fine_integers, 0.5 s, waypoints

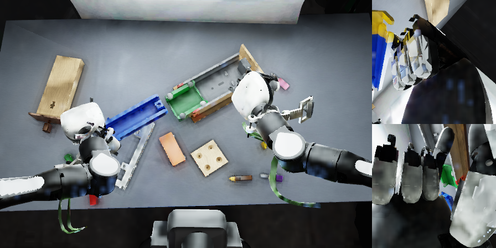R 440 -180 125, 11 -15 -98, -85 -52 -1, 24, tips 39 97 68, 40 48 75, 25 72 4, 39 72 -9, 55 69 -26. L 366 240 83, 27 -42 -87, 85 53 1, 57, tips 27 -111 72, 31 -31 74, 17 -69 6, 32 -69 -7, 46 -70 -20. Camera 155 8 867, 29 2 -96, 0 -100 -2
43995,-18046,12492,26598,-14908,2669,2437,3870,9665,6841,4026,4820,7485,2505,7232,408,3947,7228,-865,5451,6883,-2557,36623,23962,8253,12905,23246,-3347,5703,2677,-11081,7210,3081,-3063,7401,1746,-6876,593,3159,-6903,-743,4587,-6973,-2045

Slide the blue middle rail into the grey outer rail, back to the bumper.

44199,-19646,12892,26564,-14948,2827,3139,3874,9546,6813,4025,4889,7460,2505,7232,408,3947,7228,-865,5449,6883,-2559,35626,22960,5853,13058,23201,-3444,1238,2678,-11076,7207,3081,-3064,7401,1744,-6876,591,3156,-6903,-746,4587,-6973,-2045
